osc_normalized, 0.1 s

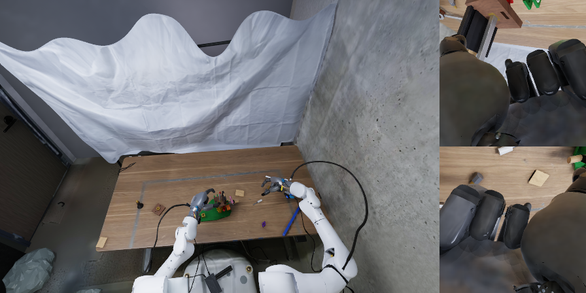R 525 -316 179, -23 50 -83, -89 24 38, 72, tips -80 -125 220, -80 -211 221, -31 -144 124, -10 -148 121, 4 -150 111. L 476 -11 214, 27 -66 -70, 93 37 1, 68, tips -61 123 229, -60 204 230, -23 143 133, -4 147 129, 11 154 118. Camera -90 -40 1311, 67 -1 -75, -6 -100 -3

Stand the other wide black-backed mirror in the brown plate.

[0.030, -0.102, -0.039, -0.068, 0.014, -0.056, -0.55, 0.000, 0.000, 0.000, 0.000, 0.000, 0.000, 0.000, 0.000, 0.000, 0.000, 0.000, 0.000, 0.000, 0.000, 0.000, 0.000, 0.000, 0.000, 0.000, 0.000, 0.000, -0.49, 0.000, 0.000, 0.000, 0.000, 0.000, 0.000, 0.000, 0.000, 0.000, 0.000, 0.000, 0.000, 0.000, 0.000, 0.000]
